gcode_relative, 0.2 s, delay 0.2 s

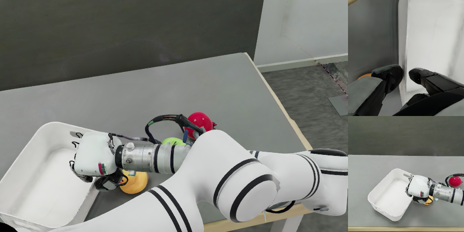R 291 193 80, 26 23 -94, 48 81 33, 7, tips 19 54 154, 17 85 160, 3 66 88, -17 69 82, -36 70 77. Camera -274 154 849, 67 -18 -72, -26 -96 0

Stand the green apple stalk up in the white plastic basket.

G91 G1 X7.8 Y-6.3 Z9.9 A0.2 B0.5 C-1.9 S71.5
M100 (thumb) 2.0 -10.5 0.9
M100 (index) 1.7 10.2 1.9
